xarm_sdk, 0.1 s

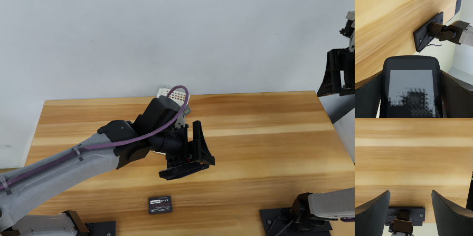R 271 -374 324, 49 0 -87, 0 -100 0, 59. L 146 -24 194, 5 -78 -63, -14 -63 77, 75. Camera -47 72 742, 52 -7 -85, -8 -100 4
right.set_servo_cartesian([271.3, -373.6, 324.4, 179.8, -29.2, 0.1])
right.set_gripper_position(576)
left.set_servo_cartesian([145.9, -24.5, 194.3, 129.2, -7.7, -2.8])
left.set_gripper_position(732)

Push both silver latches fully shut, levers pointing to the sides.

right.set_servo_cartesian([269.3, -372.6, 322.6, 179.9, -28.7, 0.3])
right.set_gripper_position(583)
left.set_servo_cartesian([167.5, -30.4, 181.9, 133.1, -23.2, -3.9])
left.set_gripper_position(331)
